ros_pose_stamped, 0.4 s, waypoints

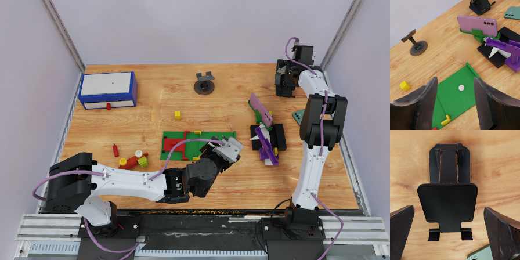R 582 -371 80, 69 -9 -72, -13 -99 0, 87. L 207 -71 229, 87 -49 -9, -49 -81 -32, 42. Camera -196 -4 958, 52 2 -85, 1 -100 -2
right_pose: {position: {x: 0.5821, y: -0.3705, z: 0.0800}, orientation: {x: 0.926, y: -0.062, z: 0.372, w: 0.024}}
right_gripper: {position: 0.0872}
left_pose: {position: {x: 0.2065, y: -0.0712, z: 0.2289}, orientation: {x: 0.675, y: -0.301, z: 0.670, w: 0.062}}
left_gripper: {position: 0.0423}

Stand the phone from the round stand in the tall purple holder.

right_pose: {position: {x: 0.5642, y: -0.3675, z: 0.0905}, orientation: {x: 0.931, y: -0.061, z: 0.360, w: 0.025}}
right_gripper: {position: 0.0884}
left_pose: {position: {x: 0.2066, y: -0.0712, z: 0.2291}, orientation: {x: 0.675, y: -0.301, z: 0.670, w: 0.062}}
left_gripper: {position: 0.0428}
